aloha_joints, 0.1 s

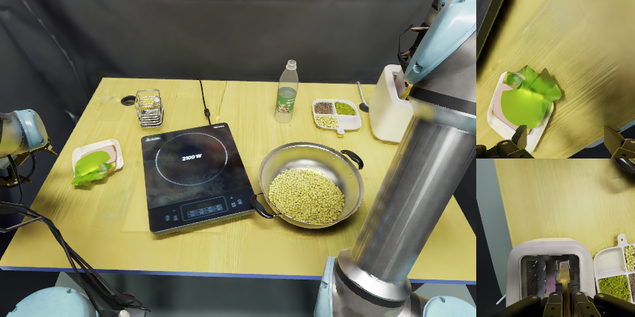R joints 65 -61 72 -100 -90 -15, 680 -474 206, 0 0 -100, 17 99 0, 8. L joints 116 -86 128 -142 -110 -27, 396 547 101, 30 -23 -93, -72 58 -38, 87. Camera -110 28 723, 67 1 -74, 2 -100 1
[2.029, -1.499, 2.235, -2.481, -1.920, -0.468, 1.00, 1.134, -1.073, 1.255, -1.753, -1.572, -0.261, 0.10]

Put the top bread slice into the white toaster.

[2.029, -1.499, 2.235, -2.481, -1.920, -0.468, 1.00, 1.135, -1.071, 1.272, -1.771, -1.572, -0.260, 0.05]
